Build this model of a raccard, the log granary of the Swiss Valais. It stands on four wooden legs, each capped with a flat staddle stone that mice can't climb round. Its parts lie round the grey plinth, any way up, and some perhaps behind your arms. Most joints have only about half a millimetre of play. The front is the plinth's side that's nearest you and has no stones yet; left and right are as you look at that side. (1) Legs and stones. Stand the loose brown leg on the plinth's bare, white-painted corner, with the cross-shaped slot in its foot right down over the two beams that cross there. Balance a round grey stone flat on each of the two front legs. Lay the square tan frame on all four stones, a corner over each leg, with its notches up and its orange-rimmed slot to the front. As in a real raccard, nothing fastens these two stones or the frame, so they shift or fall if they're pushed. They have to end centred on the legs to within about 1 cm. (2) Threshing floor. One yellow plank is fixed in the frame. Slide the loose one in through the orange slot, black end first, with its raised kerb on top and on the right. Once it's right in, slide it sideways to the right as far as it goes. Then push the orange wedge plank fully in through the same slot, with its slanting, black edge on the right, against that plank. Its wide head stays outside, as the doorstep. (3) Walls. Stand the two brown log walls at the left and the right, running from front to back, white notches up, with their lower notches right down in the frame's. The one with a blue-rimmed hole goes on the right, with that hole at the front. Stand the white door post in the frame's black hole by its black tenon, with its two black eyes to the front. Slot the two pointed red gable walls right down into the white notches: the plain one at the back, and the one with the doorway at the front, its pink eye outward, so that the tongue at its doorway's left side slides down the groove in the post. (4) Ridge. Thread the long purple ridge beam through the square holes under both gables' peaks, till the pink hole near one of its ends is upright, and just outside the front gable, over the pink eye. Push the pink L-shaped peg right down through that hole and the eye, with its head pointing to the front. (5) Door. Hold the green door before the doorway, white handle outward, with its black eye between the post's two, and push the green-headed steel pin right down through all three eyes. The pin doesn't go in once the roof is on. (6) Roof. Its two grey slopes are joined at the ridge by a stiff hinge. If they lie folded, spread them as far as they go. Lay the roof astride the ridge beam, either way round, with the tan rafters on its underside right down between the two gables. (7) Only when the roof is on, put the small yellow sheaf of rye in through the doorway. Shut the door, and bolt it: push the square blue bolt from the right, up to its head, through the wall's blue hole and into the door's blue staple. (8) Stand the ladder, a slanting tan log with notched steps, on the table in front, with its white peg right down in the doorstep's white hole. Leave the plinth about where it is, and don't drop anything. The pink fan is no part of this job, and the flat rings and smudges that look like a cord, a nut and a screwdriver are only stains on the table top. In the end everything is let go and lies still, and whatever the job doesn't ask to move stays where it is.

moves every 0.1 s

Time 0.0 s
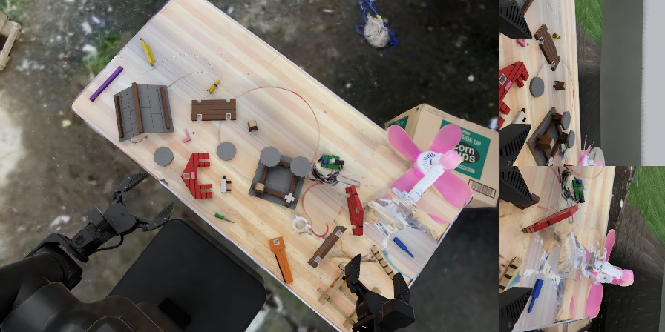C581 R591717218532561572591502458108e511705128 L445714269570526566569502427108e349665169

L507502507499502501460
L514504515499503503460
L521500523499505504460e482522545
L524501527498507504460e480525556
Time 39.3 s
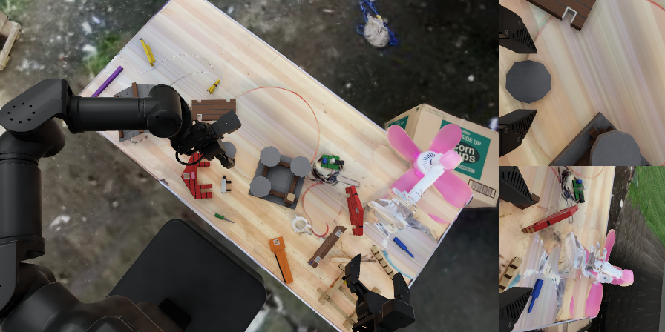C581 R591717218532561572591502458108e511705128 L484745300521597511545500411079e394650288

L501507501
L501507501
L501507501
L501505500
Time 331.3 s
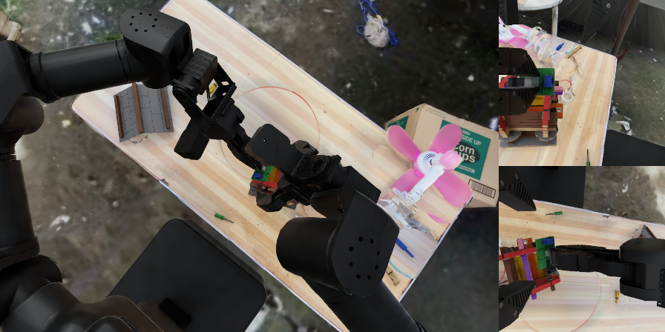C581 R515662267469594517554503584095e555619184 L508673276552573457425564518014e402619288

R497488511503499497500 L481512519490492503490
R492482520506497496500 L478512522487491504490
R493485516505498497500 L483512519491493504490
R497488521506497495460 L486511516492494503490
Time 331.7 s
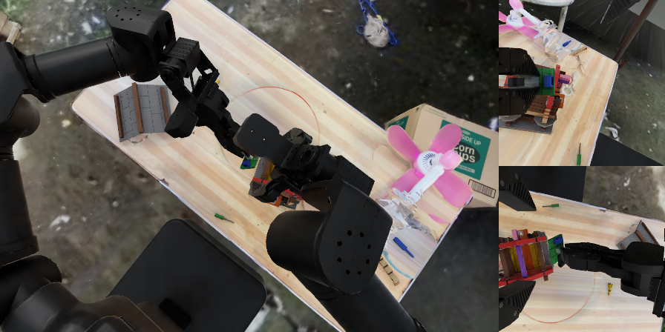C581 R512656274473594522552495585092e553615186 L501676283554569452422562502014e398624289

R499487531510496491460 L483509518489493503490
R498489528509496492460 L482513520491492504490
R499489527509495492460 L481513520490492504490
R501488533512494490464 L479511522488491504490
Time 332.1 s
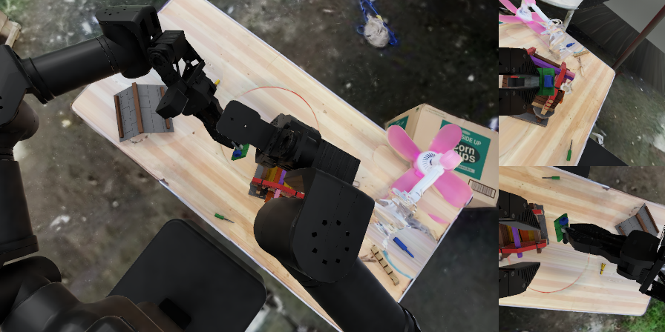C581 R512652284482593532546479587047e549613190 L495678289556565448420558487014e395628289

R498492524509495493475 L482513520491492503490
R497493520507496494487 L482512518491493503490
R497490526510495492500 L479512521489493504490
R495491522509495492500 L480514521491493504490
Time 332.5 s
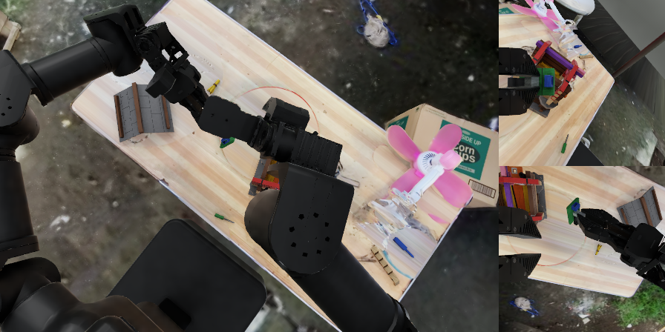C581 R511648296490589545534460585022e547613192 L486683299559559445420550469014e392634289

R491491520509494492500 L481514521492493503490
R487488524511492490500 L478513523491493503490
R488492516507494493500 L483511518494494502490
R484492513508494493500 L488509513496496501490
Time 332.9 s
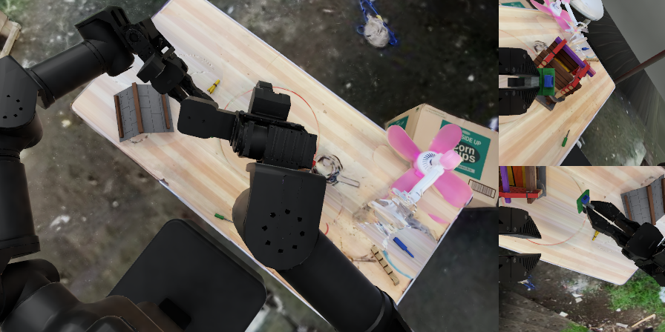C581 R507644304495583556522446581022e544612194 L479687306561555444421544458014e392639289

R479487517512492490500 L489506512496497501490
R470488513513490489500 L492507508497498501490
R469490510512489489500 L498503502
R468491506512489489500
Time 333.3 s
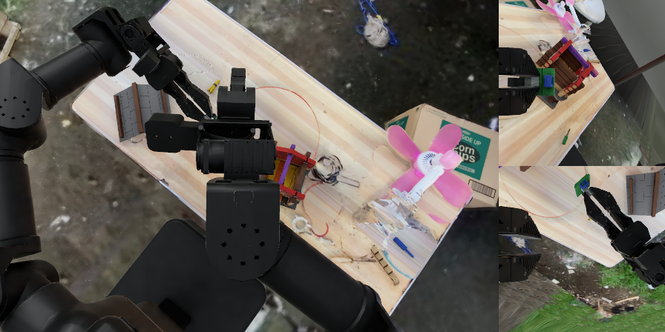C581 R496638310498571570502430571022e543612196 L476688309562554443422542455014e392641289

R469491503512489489500
R468493500512488489500
R469493499512488489500
R470495497511488489500
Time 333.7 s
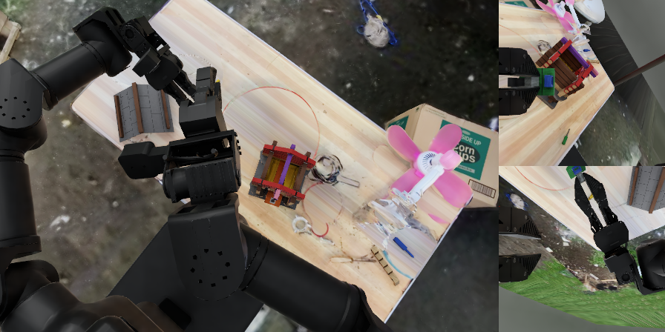C581 R483635310496558581479420556022e543612196 L476688309562554443422542454014e392641289

R471495496511488489500
R471496494510488489500
R471497493510487489500
R483498495506492494500
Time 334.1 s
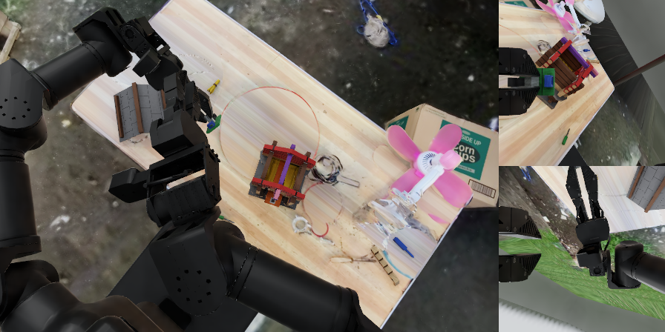C581 R472633308489547588459417539022e543611195 L476688309562554443422542454014e392641289

R488500494504494495500
R484498494506492493500
R482500493506492493500
R491500496503496496500
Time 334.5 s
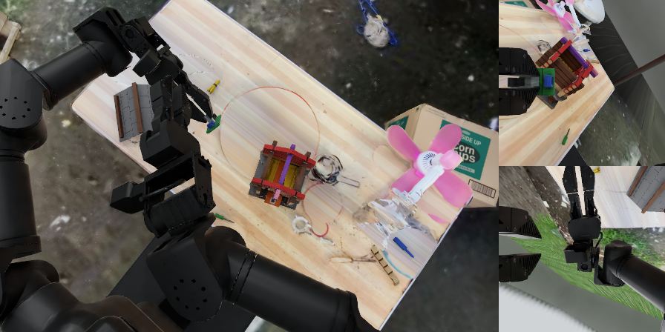C581 R466633306484541590450419529022e544610194 L476688309562554443422542454014e392641289

R493500495502496497500
R492499495503495497500
R492500495503495497500
R493500496502496497500
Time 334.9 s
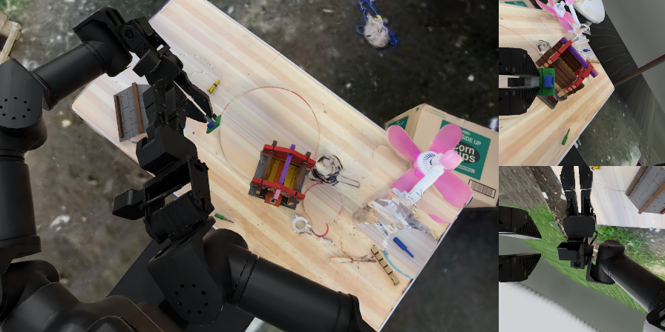C581 R463633304480539590445420523022e545609193 L476688309562554443422542454014e392641289

R494500496502497497500
R494499496503496497500
R493500495503496497500
R496500497501498498500
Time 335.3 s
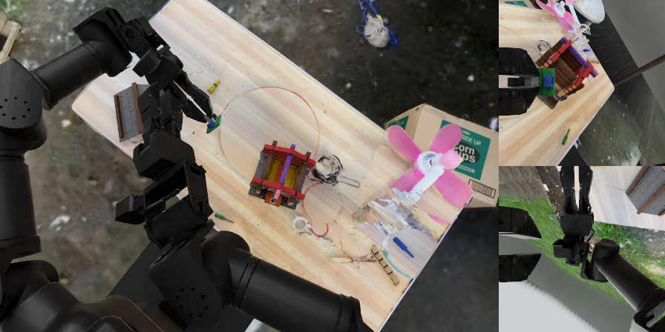C581 R461633303478537590441421517022e545609192 L476688309562554443422542454014e392641289

R498500498
hold
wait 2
R490501492504494496500
R480503485507487491500
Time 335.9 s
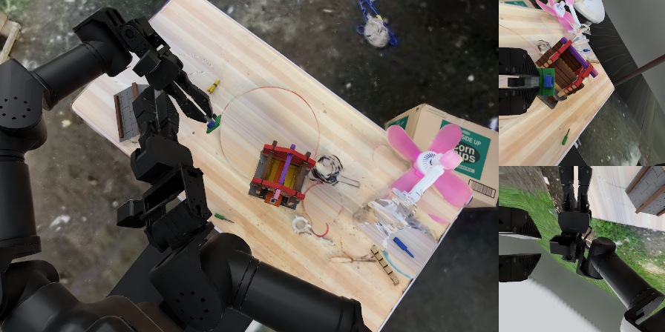C581 R457633300473535590436424510022e546608191 L476688309562554443422542454014e392641289

R479507479507485489500
R483507479507486489500
R484509477506486489500
R485511476505485489500
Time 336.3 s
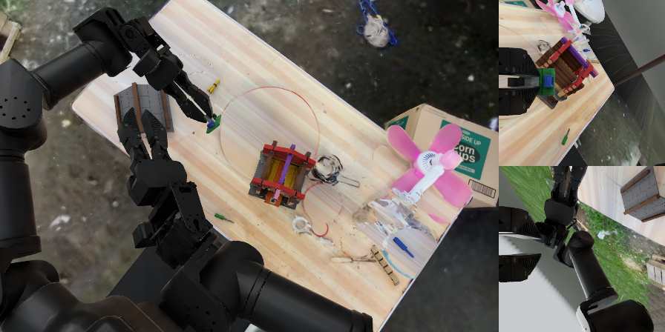C581 R449636291458531585425435487022e549606187 L476688309562554443422542454014e392641289

R489513476504485489500e509501488
R493516477504486489500e509502489
R495519478504485489500
R498522477503485488500
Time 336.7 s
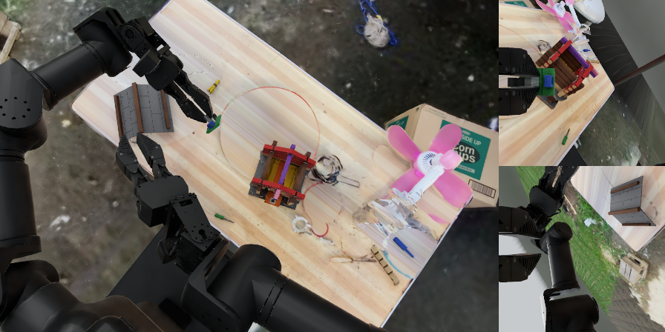C581 R445643281445534576421449466022e552605182 L476688309562554443422542454014e392641289

R503523480502486488500
R505523482502486488500
R508525483501486488500
R510526483500486488500e503498494
